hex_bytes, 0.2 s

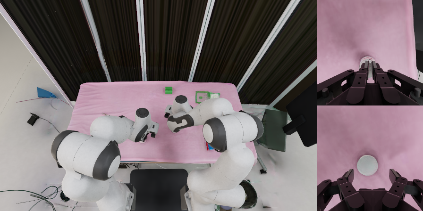R 145 1139 561, 0 100 -1, 41 1 91, 72. L -71 1106 453, 0 100 0, -22 0 -97, 7. Camera 1199, 1 84 54, 100 -2 0

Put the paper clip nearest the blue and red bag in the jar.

8097D282780C7FE84228277C7EB821800800800FF5
